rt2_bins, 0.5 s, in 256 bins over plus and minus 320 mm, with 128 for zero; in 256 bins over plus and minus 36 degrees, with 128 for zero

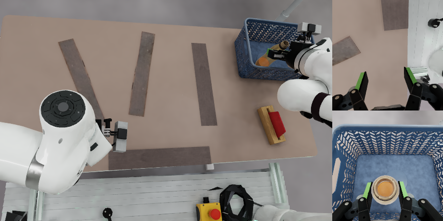R 638 -412 121, 66 0 -75, 0 -100 0, 52. L 289 288 107, 0 -1 -100, -100 -2 0, 73. Camera 146 208 857, 31 -21 -93, -5 -98 20

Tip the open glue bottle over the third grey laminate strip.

0 127 129 171 128 128 128 220 128 128 128 128 128 128 41
